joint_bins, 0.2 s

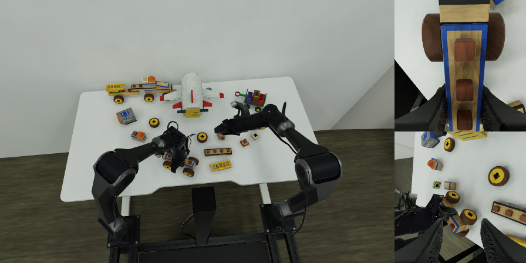R joints 8 92 -59 56 57 -28, 316 -104 197, 17 72 -67, 17 -69 -71, 43. L joints -44 107 -67 1 52 -110, 250 65 66, 1 -5 -100, 91 -41 3, 31. Camera -145 19 1007, 50 -3 -87, -7 -100 -1

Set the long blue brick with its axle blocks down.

128 128 128 128 128 128 111 128 129 127 128 129 128 0
